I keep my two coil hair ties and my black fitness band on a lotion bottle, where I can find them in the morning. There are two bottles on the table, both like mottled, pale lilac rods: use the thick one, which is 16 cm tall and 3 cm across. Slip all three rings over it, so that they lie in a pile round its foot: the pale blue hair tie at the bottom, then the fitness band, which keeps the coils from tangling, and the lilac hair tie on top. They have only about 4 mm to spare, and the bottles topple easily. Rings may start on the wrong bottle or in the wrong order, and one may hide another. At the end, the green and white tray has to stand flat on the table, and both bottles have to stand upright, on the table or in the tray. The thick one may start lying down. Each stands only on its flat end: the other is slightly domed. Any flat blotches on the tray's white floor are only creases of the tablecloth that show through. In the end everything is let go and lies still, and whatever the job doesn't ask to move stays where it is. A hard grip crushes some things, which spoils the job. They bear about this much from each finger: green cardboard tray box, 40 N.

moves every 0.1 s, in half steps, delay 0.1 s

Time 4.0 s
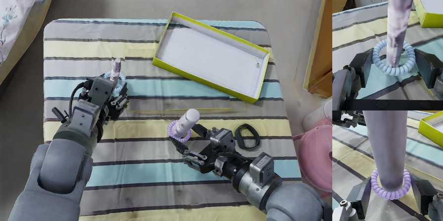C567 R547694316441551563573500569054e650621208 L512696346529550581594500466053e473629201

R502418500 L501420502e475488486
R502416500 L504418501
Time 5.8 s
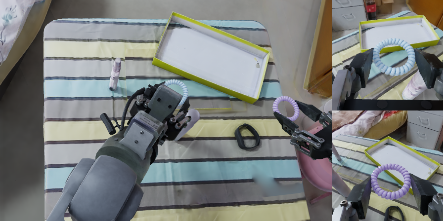C567 R598657318456549575587501550053e678586191 L543663323546550573585500447053e464622188

R591506499499512496490 L546510464500508500490
R568504498498508500490 L540508469498508500490
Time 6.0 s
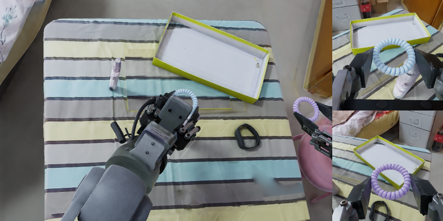C567 R608658318460550577589500546053e679582188 L547664319548550572583500444053e465622187

R535500500 L523504483
R516502500 L510500494
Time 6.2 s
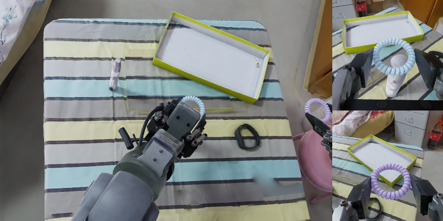C567 R612658318461550577590500545053e679580187 L549665317549550571582500443053e465622187

L504498499
L505498497
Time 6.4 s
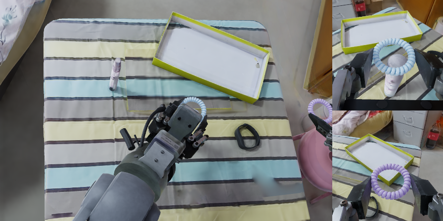C567 R612658318461550577590500545053e679580187 L550665317549551571582500443053e465622187

hold
hold
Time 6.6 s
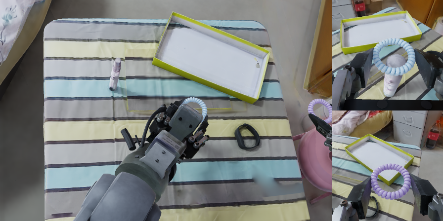C567 R612658318461550577589500545053e679579187 L550665317550550571582500443053e465622187

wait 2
L502510500
L504518499499500498490
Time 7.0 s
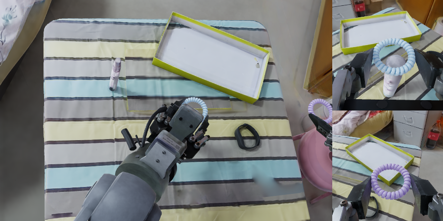C567 R612658318461550577589500545053e680579187 L550665317550550571582500443053e465622187

L502530499
L500536500
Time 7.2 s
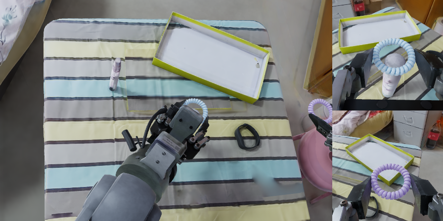C567 R612658318461550577589500545053e680579187 L551667317550550571582499443053e465622187

L500544500
L500548500
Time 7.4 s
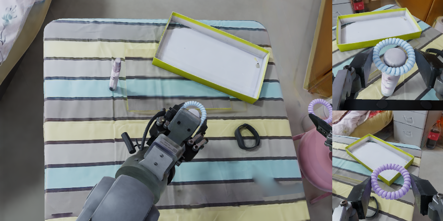C567 R612658318461550577589500545053e680579187 L551671317550550571582498443053e466622187

L500564500
L498578500
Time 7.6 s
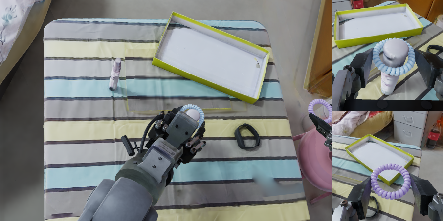C567 R612658318461550577589500545053e680579187 L551676317550549571582499443053e467623188

L496586499
L496586501
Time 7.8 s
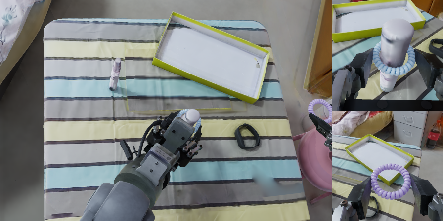C567 R612658318461550577589500545053e680579187 L551684317550550571582498443053e468624189

L498582501
L496582499
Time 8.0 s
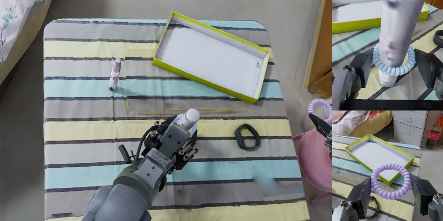C567 R612658318461550577589500545053e680579187 L551692317550550571582498443053e470625190

L496566499
L496556499
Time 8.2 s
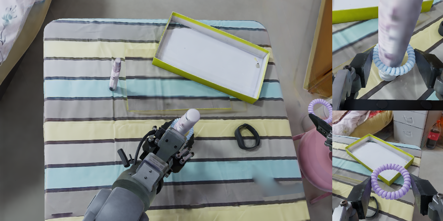C567 R612658318461550577589500545053e680579187 L551699317550550570582498443053e471626191

L498546501
L498544501
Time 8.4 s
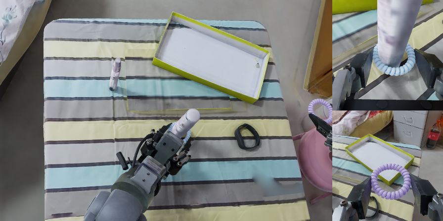C567 R612658318461550577589500545053e680579187 L551704317550550571582498443053e473627192

L498526501498500500520
L498510501500500500520
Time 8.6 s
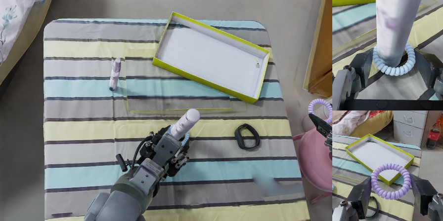C567 R612658318461550577589500545053e680579187 L551707317550551570582498443056e473627193

L497500503500500500516
L497500503500500500505
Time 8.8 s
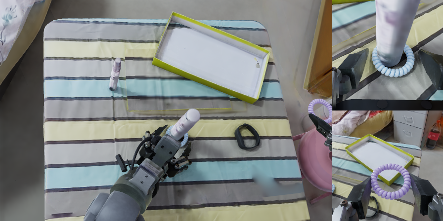C567 R612658318461550577589500545053e680579187 L551707317550550570582498443071e473627193

L497500503
L497498503
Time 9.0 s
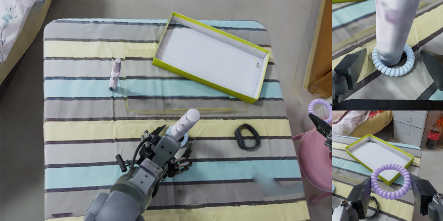C567 R612658318461550577589500545053e680579187 L551707317551550570582498442071e473627194

hold
hold
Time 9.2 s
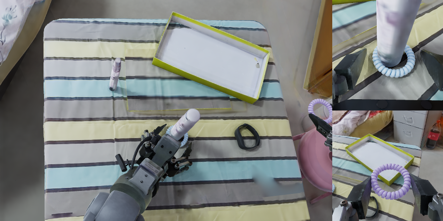C567 R612658318461550577589500545053e680579187 L551707317551550570582498442071e473627193

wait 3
L487486485
L477472468
L483464442500502500500
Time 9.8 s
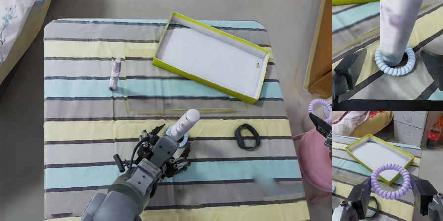C567 R612658318461550577589500545053e680579187 L548704314550550570582498442071e470625190

L499460428500506500500
L540474425502512500500
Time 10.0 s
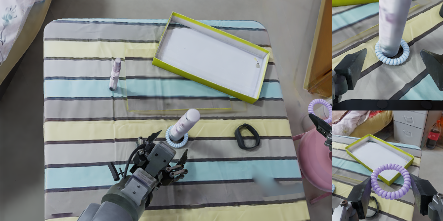C567 R612658318461550577589500545053e680579187 L547700307552550569581498441071e467623186

L574490431502516500500
L600500458500516500500
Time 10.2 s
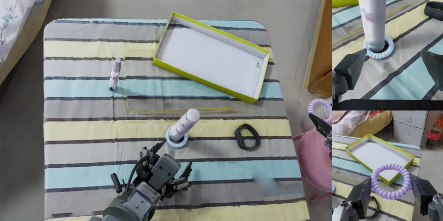C567 R612658318461550577589500545053e680579187 L554699301555550567577500436071e467622184

L608502487500514500500
L605500525500510498509
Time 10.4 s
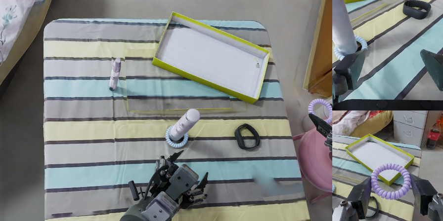C567 R612658318461550577589500545053e680579187 L565700299558550564574500433071e471624186

L596506546500508498509
L590506554502508500512
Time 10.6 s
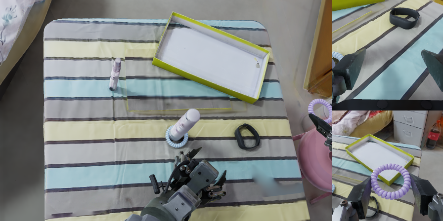C567 R612658318461550577589500545053e680579187 L574700304560550562572499431078e477628191

L588508552500508500507
L573506540500506500507
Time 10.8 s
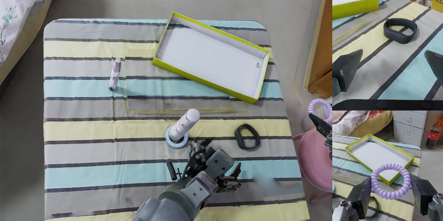C567 R612658318461550577589500545053e680579187 L583701309562550560570499429084e482631197

L556506532500506500500
L528508513e503506538
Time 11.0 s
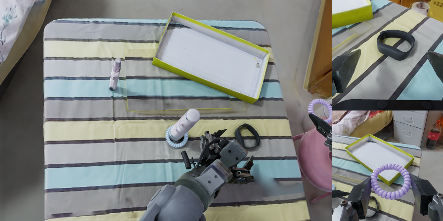C567 R612658318461550577589500545053e680579187 L589701312563550559569499427087e486632202

L509504504e491502520
L501504496
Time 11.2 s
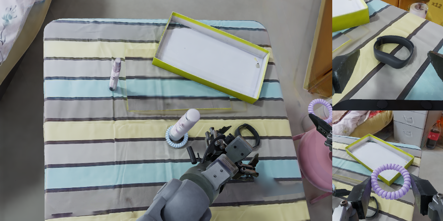C567 R612658318461550577589500545053e680579187 L590701313564550559568499427087e486633204

L503502497
hold
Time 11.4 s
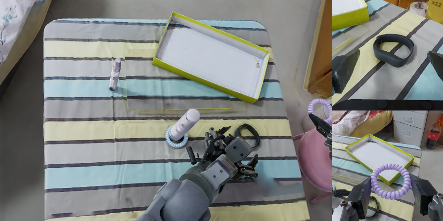C567 R612658318461550577589500545053e680579187 L590701313564550559568499427088e486633205

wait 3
L510512509
L521524517
L524522520
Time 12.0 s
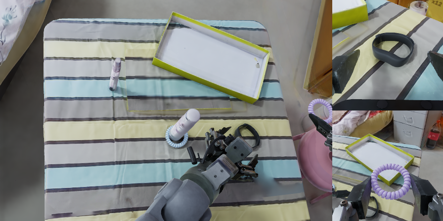C567 R612658318461550577589500545053e680579187 L592704315564550559568499427088e488633207

L520520519e507504541
L518518519e499502545
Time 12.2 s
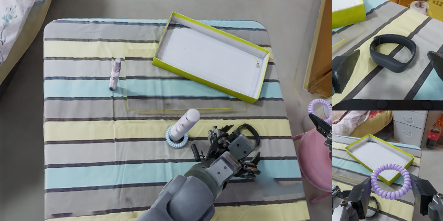C567 R612658318461550577589500545053e680579187 L594706316564550559569499427088e489634210

L519516517
L512510509500500502467
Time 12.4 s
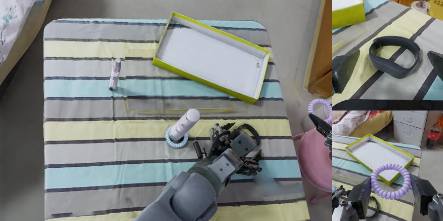C567 R612658318461550577589500545053e680579187 L596708318563550559568499427088e490634214

L508500502500500500467
L502498500500500500476
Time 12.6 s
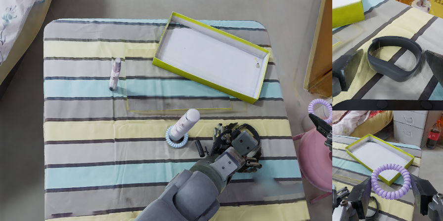C567 R612658318461550577589500545053e680579187 L596708319563550559568499427065e490634214

L502498500500500500490
L502498500502500500491
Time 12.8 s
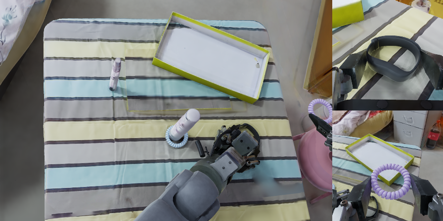C567 R612658318461550577589500545053e680579187 L596708318563551559568499427065e490634214

L502498500502500500491
L502474500
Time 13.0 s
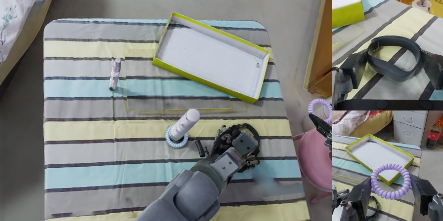C567 R612658318461550577589500545053e680579187 L596708319563550559568500427065e490634214

L500450498
L490420491e452492493
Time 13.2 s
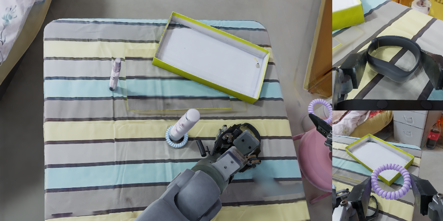C567 R612658318461550577589500545053e680579187 L597704318563551559568500427065e488634214

L477408484501498496490e440488486
L473400477503498497490
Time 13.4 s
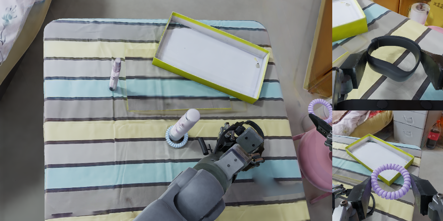C567 R612658318461550577589500545053e680579187 L594698317562551559569500428065e485633213

L472396473
L461398472503496497490
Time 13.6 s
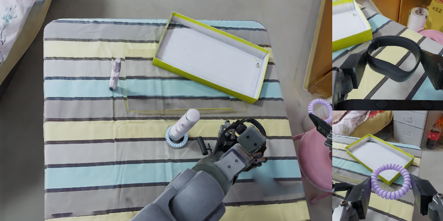C567 R612658318461550577589500545053e680579187 L591686314563550560569499428065e478631209

L453398481505494497490
L441412496503494497490
